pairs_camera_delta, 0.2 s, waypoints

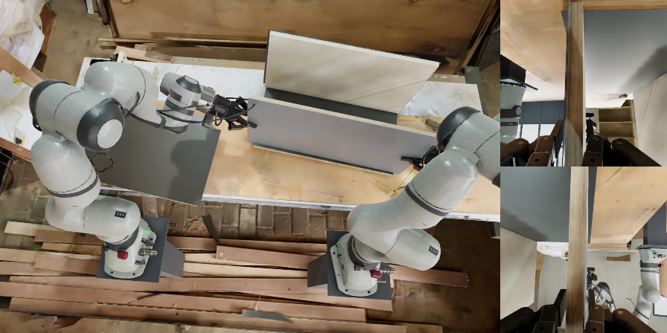R 565 -43 1214, -95 -12 29, -22 92 -34, 28. L 15 -167 1241, 88 34 34, 23 -91 34, 29. Camera 1274, 2 -37 -93

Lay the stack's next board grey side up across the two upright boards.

R: position x=+1 y=+0 z=-1 rotation rx=+0.0 ry=+0.0 rz=-0.1 grip=+3 | L: position x=-1 y=+0 z=+0 rotation rx=-0.1 ry=-0.1 rz=+0.1 grip=+2
